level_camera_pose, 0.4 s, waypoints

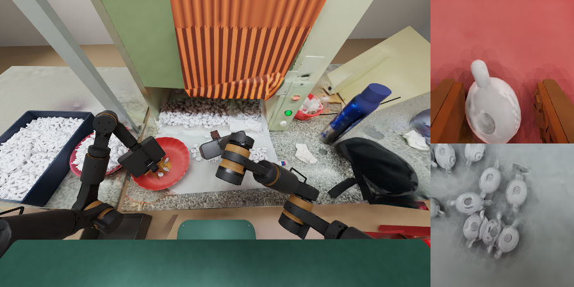R -1 491 300, -19 86 47, 92 0 38, 71. L -239 588 228, 38 86 -34, -66 0 -75, 24. Base. Head 0 57. Camera 610, 0 84 54, 100 1 0
R500623325481586547592500538071 L440647307538586466434500425024 B500500500 E500500

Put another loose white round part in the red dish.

R500623325481586547592500538072 L438641309537586466434499425028
